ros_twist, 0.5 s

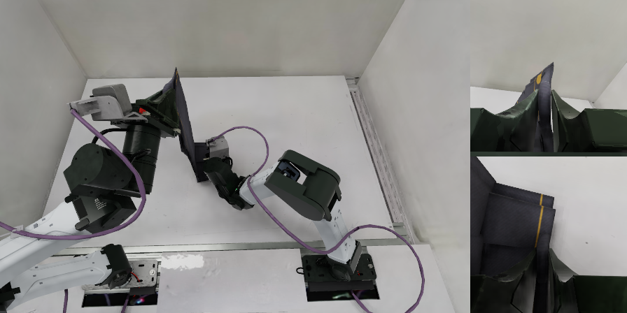R 359 49 25, 90 25 -36, 26 -97 -2, 12. L 265 121 462, 95 -13 29, -22 -92 33, 12. Camera -107 2 856, 50 -3 -87, -3 -100 1

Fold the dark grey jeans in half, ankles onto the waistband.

right_twist: {linear: {x: 0.001, y: -0.101, z: 0.012}, angular: {x: 0.00, y: 0.00, z: -0.02}}
right_gripper: {position: 0.000}
left_twist: {linear: {x: 0.013, y: -0.010, z: -0.012}, angular: {x: -0.09, y: 0.07, z: -0.05}}
left_gripper: {position: 0.000}
